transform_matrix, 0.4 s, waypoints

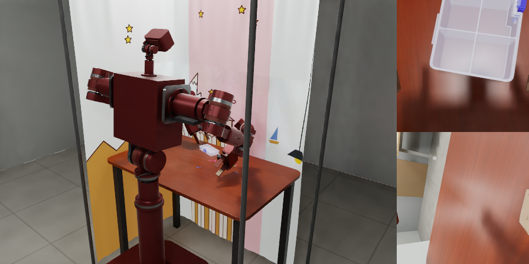R 272 -192 71, -88 10 -47, 48 24 -84, 74. L 577 154 55, 1 -50 -86, -98 15 -10, 74. Camera -1024 -1142 861, 72 60 -34, 64 -77 0
right matrix: -0.033 0.480 -0.877 0.272 0.966 0.241 0.096 -0.192 0.258 -0.844 -0.471 0.071; gripper: 0.074
left matrix: -0.174 -0.985 0.010 0.577 -0.852 0.145 -0.503 0.154 0.494 -0.096 -0.864 0.055; gripper: 0.074

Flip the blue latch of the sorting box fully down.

right matrix: -0.026 0.597 -0.802 0.293 0.960 0.239 0.147 -0.188 0.279 -0.766 -0.579 0.078
